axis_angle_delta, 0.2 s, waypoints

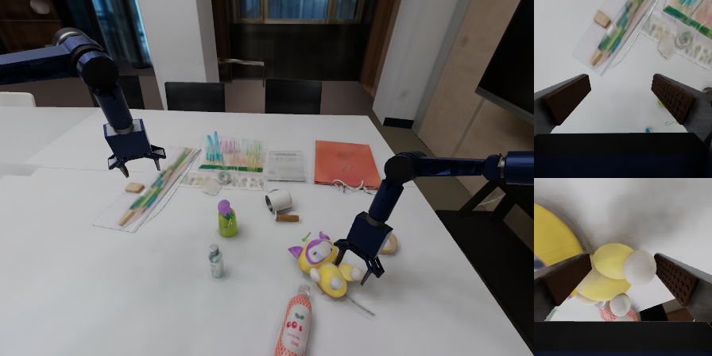R 418 -243 51, -16 19 -97, -76 -65 0, 74. L 619 337 265, 35 15 -92, 38 -92 0, 75. Base. Camera 19 1 688, 80 -2 -60, -3 -100 0

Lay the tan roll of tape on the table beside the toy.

right position: 0.1 -0.1 1.2; gripper: 7.5
left position: 0.0 0.0 0.0; gripper: 7.5
base: 0.0 0.0 0.0
